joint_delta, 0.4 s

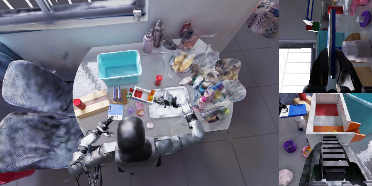R joints -29 -78 21 1 63 -2 59, 287 -144 172, 32 88 -34, 94 -35 -2, 22. L joints 25 69 0 -18 51 -29 34, 206 143 120, 69 -72 -4, -1 4 -100, 8. Camera -21 -20 1068, 37 -2 -93, -8 -100 -1

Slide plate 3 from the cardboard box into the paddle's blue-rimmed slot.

R498501501498499501501478 L491489487434523524465492
